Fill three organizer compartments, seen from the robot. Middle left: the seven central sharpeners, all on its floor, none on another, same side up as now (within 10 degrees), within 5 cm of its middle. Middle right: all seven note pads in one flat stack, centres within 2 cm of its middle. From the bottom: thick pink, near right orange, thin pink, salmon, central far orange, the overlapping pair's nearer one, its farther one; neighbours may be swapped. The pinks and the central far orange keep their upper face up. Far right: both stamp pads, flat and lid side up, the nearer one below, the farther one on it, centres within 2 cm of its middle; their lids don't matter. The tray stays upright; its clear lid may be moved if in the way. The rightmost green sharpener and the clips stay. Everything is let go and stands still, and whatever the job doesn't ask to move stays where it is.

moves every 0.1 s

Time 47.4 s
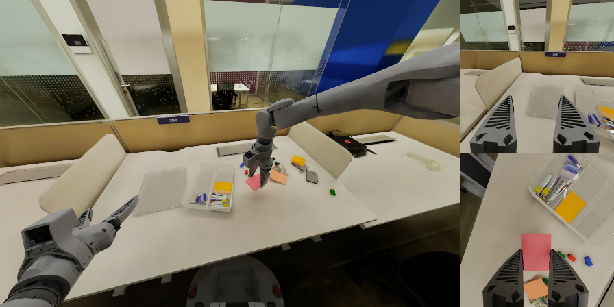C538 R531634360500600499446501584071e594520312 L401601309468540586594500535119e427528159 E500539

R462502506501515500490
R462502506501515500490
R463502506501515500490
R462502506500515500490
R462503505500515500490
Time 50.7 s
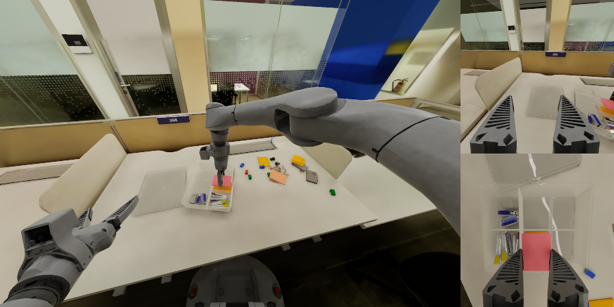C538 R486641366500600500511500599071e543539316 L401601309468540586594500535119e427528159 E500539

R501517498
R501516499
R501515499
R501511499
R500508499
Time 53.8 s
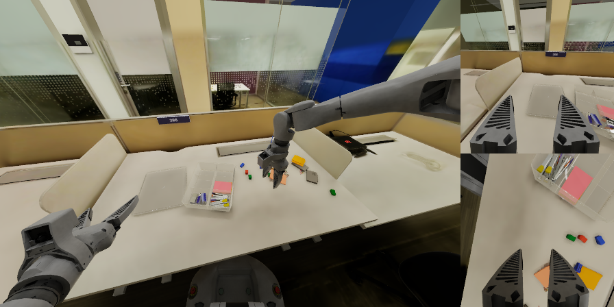C538 R551635359500600500454500589073e607519303 L401601309468540586594500535119e427528159 E500539

R536498494499491501500
R536498494499491501500
R536498494500491500500
R537498495500492500500
R537498495500492500500
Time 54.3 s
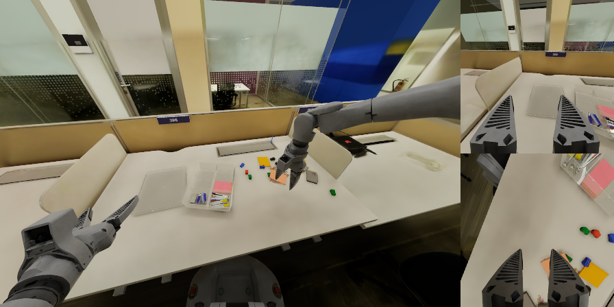C538 R569635357500600500440500580073e617519293 L401601309468540586594500535119e427528159 E500539

R538498495500491500500
R538498495499491500500
R538498495499492501500
R538499495500492500500
R538499495500491500500
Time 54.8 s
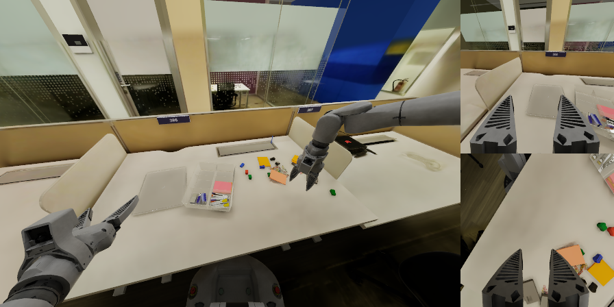C538 R588635354500600500427501569073e624521284 L401601309468540586594500535119e427528159 E500539

R537499495500491500500
R537499496500492501500
R537499495500492501500
R537500495500491500500
R537500495500491500500e503501495
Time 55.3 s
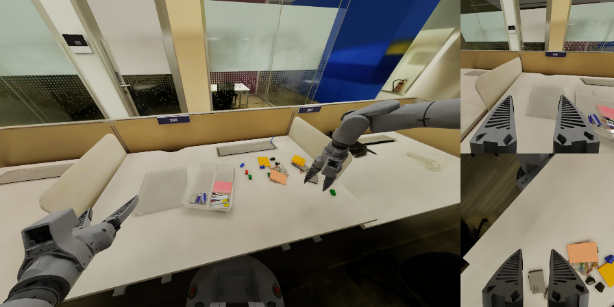C538 R606635352500600500417500556073e626523279 L401601309468540586594500535119e427528159 E500539

R536500495500492500500
R532498496500493500500
R522499496499495501500
R517501497499496501500
R516502498500496500500
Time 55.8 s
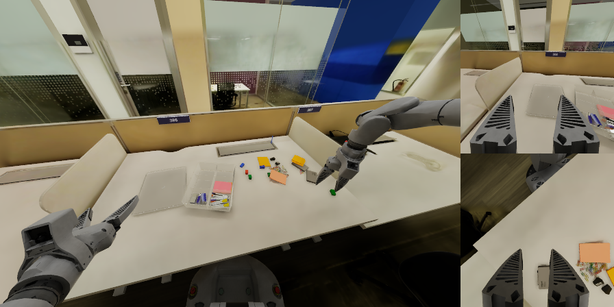C538 R620635351500600499412500547073e627524278 L401601309468540586594500535119e427528159 E500539

R514503498500496500500
R511502498500497500500
R509502498500498500500
R506501499500498500500
R506501498
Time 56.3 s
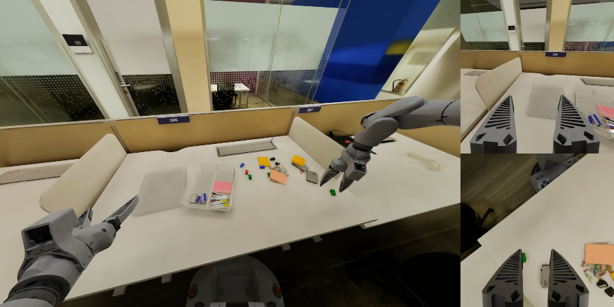C538 R625636350501600500410501543073e627524279 L401601309468540586594500535119e427528159 E500539

R505501499500498500500
R505501499
R505501499
R504501499500499501500
R502500499
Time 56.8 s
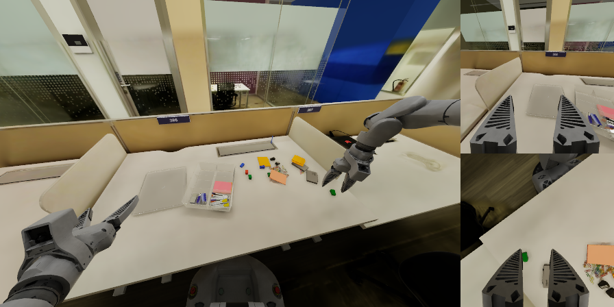C538 R627636350500600500409500541073e626525279 L401601309468540586594500535119e427528159 E500539

hold
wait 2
B507502500
B512502500
B516502500
B520502499
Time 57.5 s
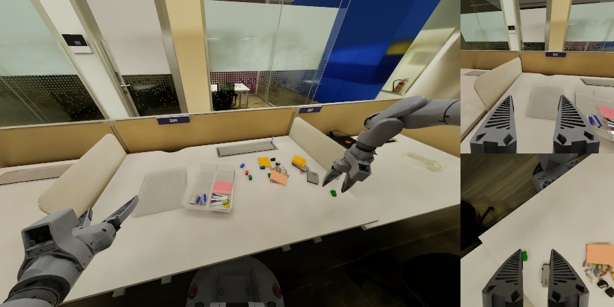C538 R632635354500600500408500540073e633524283 L407600310467540585593500536119e435527160 E500539

B522502499
B522501499
B523501499
B523500499
B523500499
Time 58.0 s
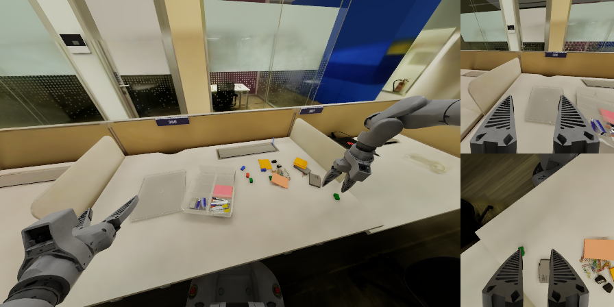C538 R627635355500600500408500540073e626524284 L401600314467540586593500536119e428527163 E500539

B523499499
B523499499
B523499499
B523499499
B523499499
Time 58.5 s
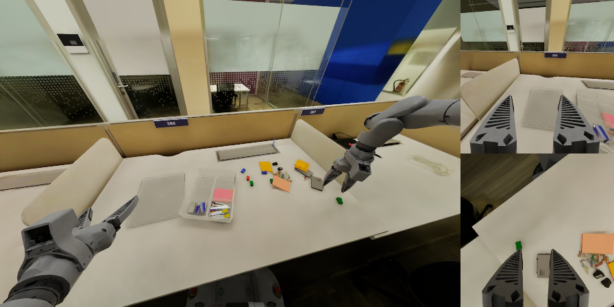C538 R626634348500600500408500540073e626523277 L401599306467540586593500536119e428526156 E500539

B522499499
B522499500
B522499499
B523500499
B523500499
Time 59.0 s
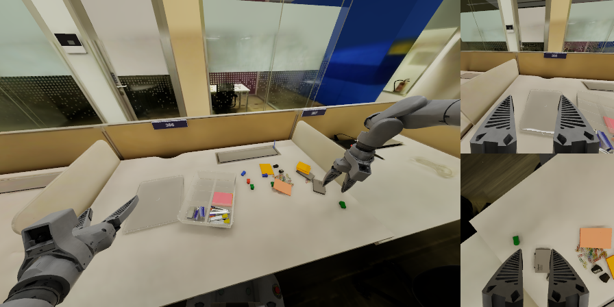C539 R634637351500600500409500540073e633526280 L408601310467540586593500536119e434529159 E500539

B523500499
B523499499
B523499499
B523499499
B523499499
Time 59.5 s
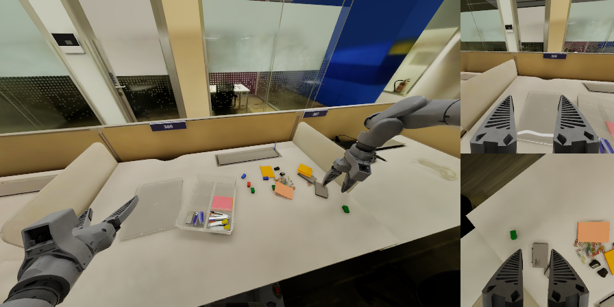C539 R628639351500600500409500541073e626528281 L402604313469540586594500534119e426531162 E500539

B523499499
B523499499
B518499500
B513499500
B508499500
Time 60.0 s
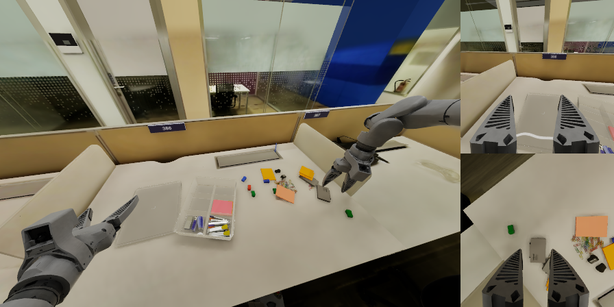C540 R629639351500600500408500540073e629528280 L403604309467540586593500536119e430531158 E500539

hold
hold
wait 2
R500515503500501500500
R499529507500502500500
R500534504
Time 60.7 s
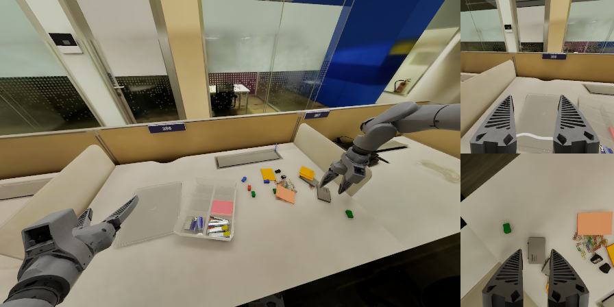C540 R628645352499600500409499541073e628530282 L403604309467540586593500536119e430531158 E500539

R500531500
R500529499
R500529500
R500521500
R500513499
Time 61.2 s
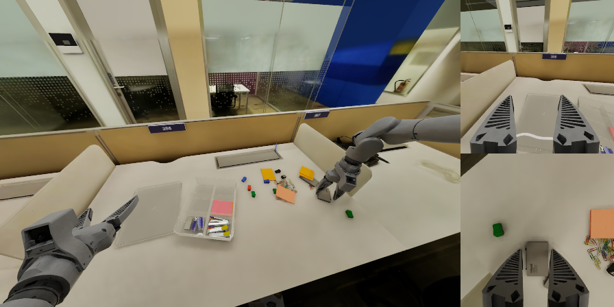C540 R628658352500600500409500542073e626535285 L403604309467540586593500536119e430531158 E500539

R500507501
R500504502
R500502502500500499474
R500500502500500499474
R500500501500500500488
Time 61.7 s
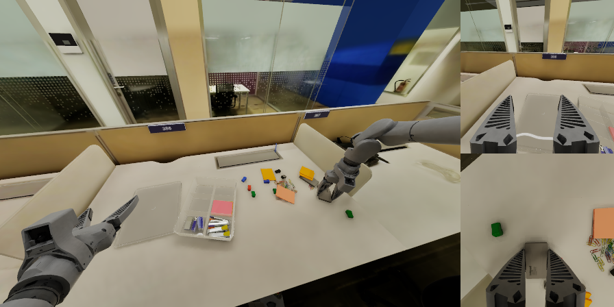C540 R629659352500600499409501541057e625535285 L403604309467540586593500536119e430531158 E500539

R499500501500500500492
R498500501500500500492
R499500500500500500492
R498489500
R498478500
R487464501500505500490
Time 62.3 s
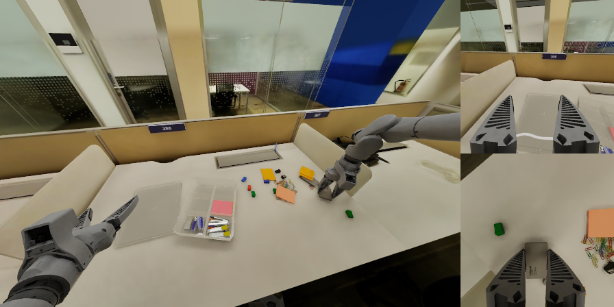C540 R627654352500600499410501543057e626534284 L403604309467540586593500536119e430531158 E500539

R476456501500511500490e510488482
R469463505501511500490e509492483
R468477503501509501490
R468484502501508500490
R466487503501509500490
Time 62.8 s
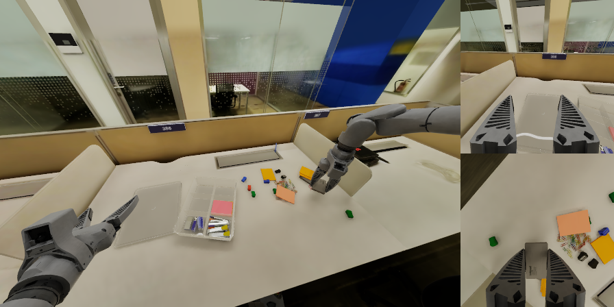C540 R611640353500600499418500557057e629530280 L403604309467540586593500536119e430531158 E500539

R465490502501509500490
R466492502500509500490
R465494501500508500490
R464496502500508499490
R463495503500508500490e493486513
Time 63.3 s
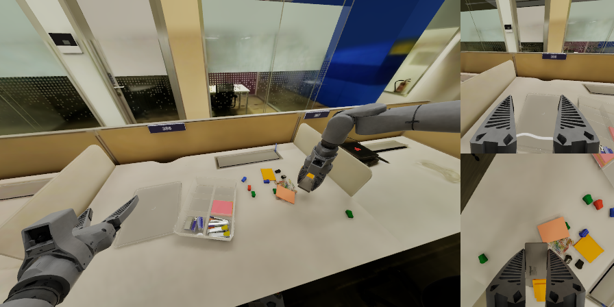C540 R593638353500600499428500570057e628527282 L403604309467540586593500536119e430531158 E500539

R463496503500508500490e491485515
R463496505501508499490
R462498504501508499490
R462499503501508500490
R462501502500508500490
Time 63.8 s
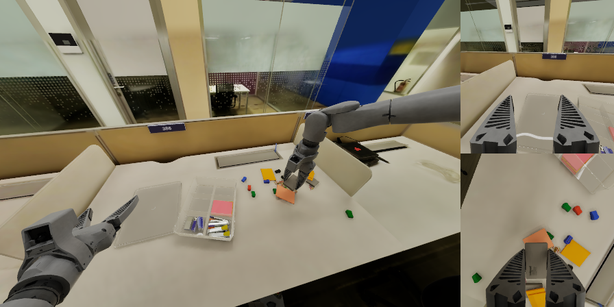C540 R575636355500600500440500580057e622522290 L403604309467540586593500536119e430531158 E500539

R463501501500508500490
R463502501500508500490
R463502501500508500490
R463502501500508499490
R463502501500508499490e476496523
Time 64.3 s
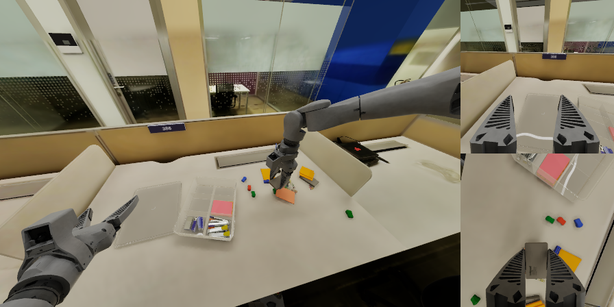C540 R556636356500600499453500588057e613521300 L403604309467540586593500536119e430531158 E500539

R463502501500508500490
R463501502500507500490
R464501503500508499490
R464502503500509499490
R465502503501508499490
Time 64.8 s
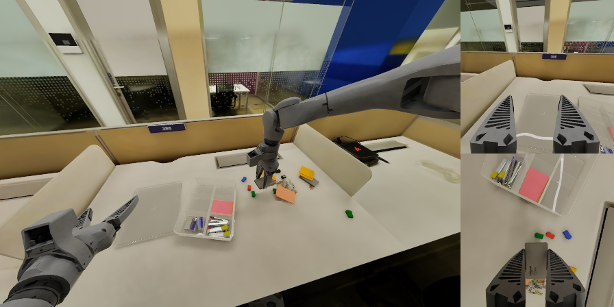C540 R537636356499600499466500594057e600522310 L403604309467540586593500536119e430531158 E500539

R465503502500508499490
R464502502500508500490
R464502502500509500490e470517514
R464502502500509499490e468519512
R465505499499509499490
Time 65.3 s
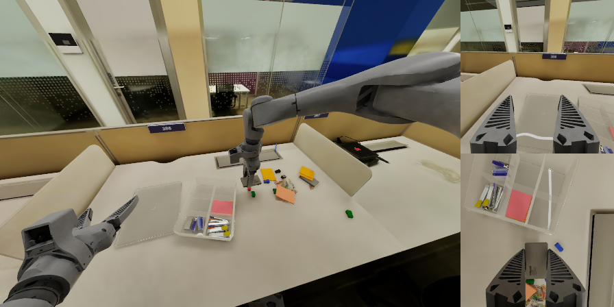C540 R519636358500600500481500598057e585528317 L403604309467540586593500536119e430531158 E500539

R464505498499508500490
R463503501500508500490
R463502501500509499490
R463502501500509499490
R465503501500508500490
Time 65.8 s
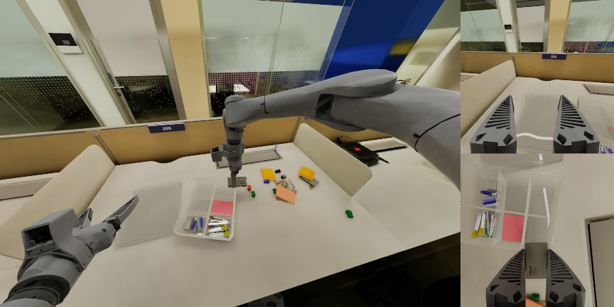C540 R501636358500600499496501600057e567534320 L403604309467540586593500536119e430531158 E500539

R470503501500506500490
R476503500500505500490
R480502500500504500490e476498498
R488502500501503500490e484494499
R491501506502502500490
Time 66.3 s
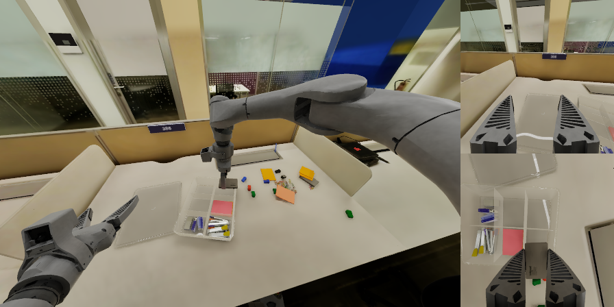C540 R491638358499600499504501600057e555536319 L403604309467540586593500536119e430531158 E500539

R492503505501502500490
R493505502500503499490
R494505500
R496504500e492496499
R497504500500501500490e494494499
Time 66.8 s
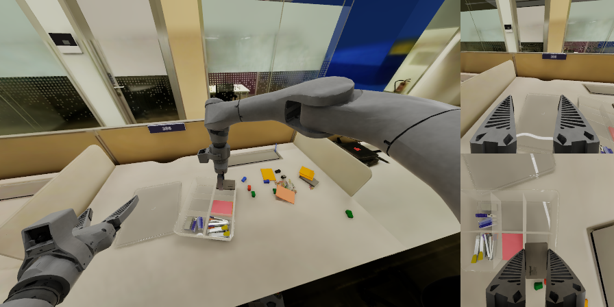C540 R488640357500600498507502600057e550537318 L403604309467540586593500536119e430531158 E500539

R495501505502502500490
R496501505
R497502502
R499501501
Re499495500
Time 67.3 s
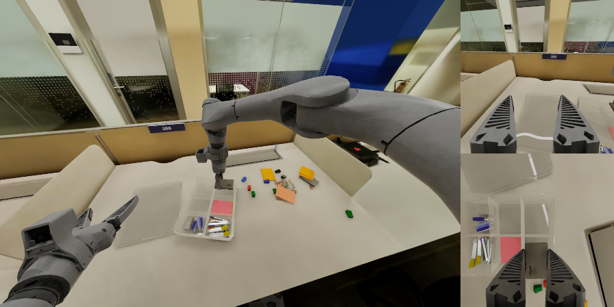C540 R486641358500600499509501600057e548536318 L403604309467540586593500536119e430531158 E500539

Re500495500
R500498505
R500499504
R500499503
hold
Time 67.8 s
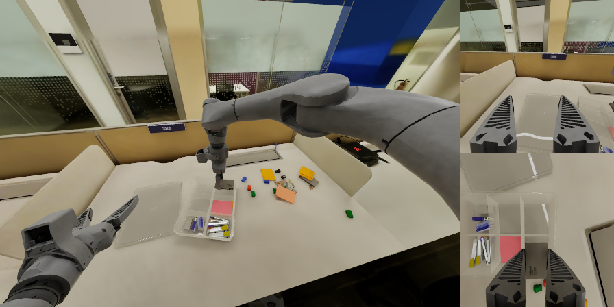C540 R486640358500600500509500600057e548535318 L403604309467540586593500536119e430531158 E500539

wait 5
R500515501
R501529502
R501536499
R500535498
R500526498
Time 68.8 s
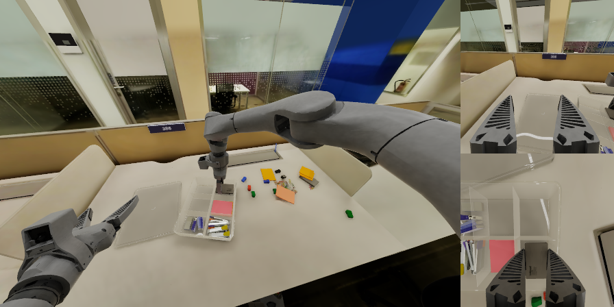C540 R486653359500600500509500600057e546543316 L403604309467540586593500536119e430531158 E500539

R500516498
R500509499
R501506500
R501503501500500500514
R501502501500500500505
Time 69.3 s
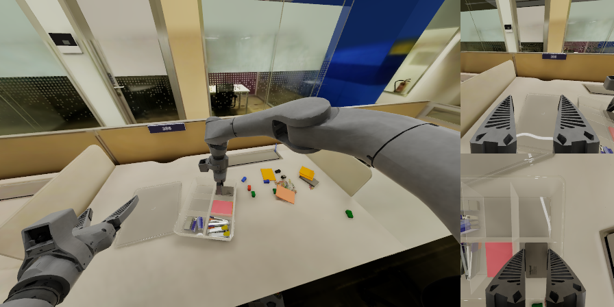C540 R486656359499600500509500600061e546545316 L403604309467540586593500536119e430531158 E500539

hold
hold
hold
hold
hold
R500487499
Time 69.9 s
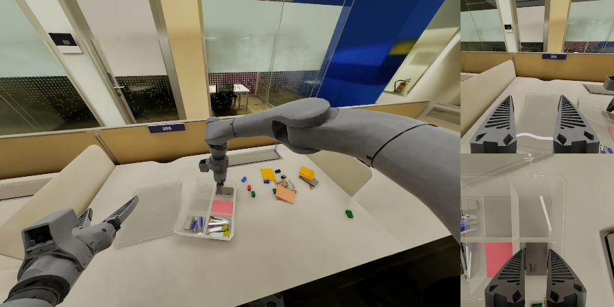C540 R486656359500600500509500600061e546545316 L403604309467540586593500536119e430531158 E500539

R500474499
R503456500500501501505
R506446500500501501505
R520461501501502501510e529465508
R531481500502504502508e541476507
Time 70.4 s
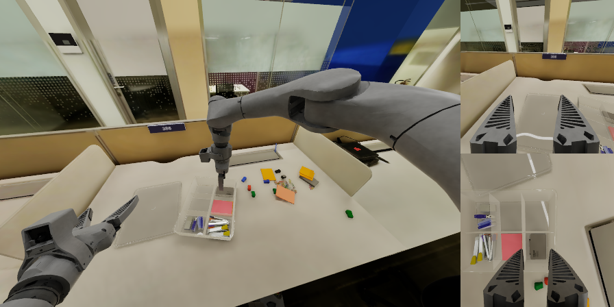C540 R491639358498600500510500599069e554533319 L403604309467540586593500536119e430531158 E500539

R539492502502504502505
R539494500501504502507
R538495499501504503507
R538497498501504503500
R538497498501504503508e543486493
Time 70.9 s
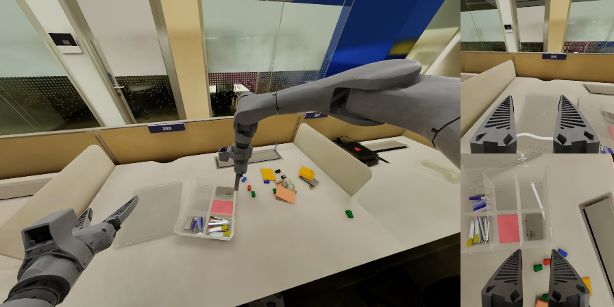C540 R510639357495600502516499599078e577530319 L403604309467540586593500536119e430531158 E500539

R537497498501504503507e540484490
R536494502502504503505
R536495500501504503500
R537497498501504503500
R537497500501503503500
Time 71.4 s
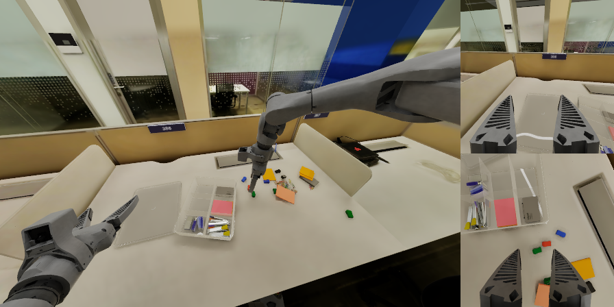C540 R529638356491600503522499597083e596526312 L403604309467540586593500536119e430531158 E500539

R537497500501503503500
R536497499501504503500
R536497499501504503500
R536496498501504503500
R535496498501504503500
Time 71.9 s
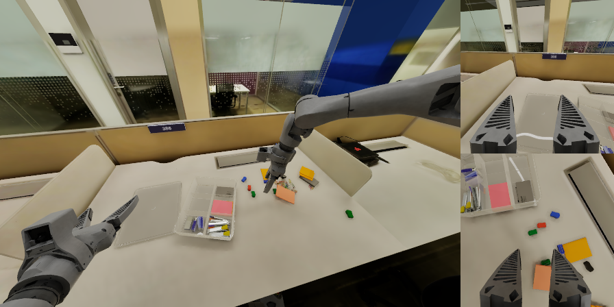C540 R547638356487599505528499596083e612525302 L403604309467540586593500536119e430531158 E500539

R535496499501503503500
R535497499501503503500
R535497499501504503500
R534498499501504503500
R531500499501503503500
